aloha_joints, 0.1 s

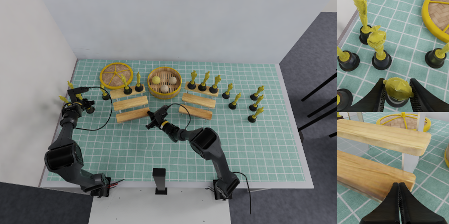R joints 44 123 -59 1 -43 1, 387 81 69, 70 65 -29, 68 -73 -1, 0. L joints 18 93 -59 -1 17 0, 411 444 133, 65 22 -73, 32 -95 1, 28. Camera -89 -18 1022, 46 -1 -89, 2 -100 2
[0.307, 1.626, -1.022, -0.015, 0.299, 0.006, 0.28, 0.762, 2.151, -1.026, 0.013, -0.750, 0.011, 0.00]

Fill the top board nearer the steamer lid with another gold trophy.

[0.221, 1.547, -1.189, -0.003, 0.550, -0.002, 0.21, 0.759, 2.172, -1.008, 0.004, -0.709, 0.022, 0.00]
